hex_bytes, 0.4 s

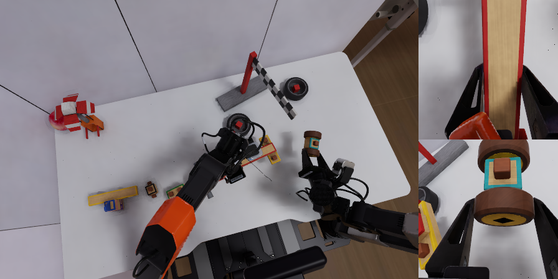R 319 709 159, -2 34 94, 92 38 -12, 51. L 92 741 133, 41 89 18, 41 0 -91, 31. Camera 823, 0 96 28, 100 0 0

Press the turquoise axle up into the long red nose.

7B55E86A6A13702818A0B8017F88017FC80A801FFF
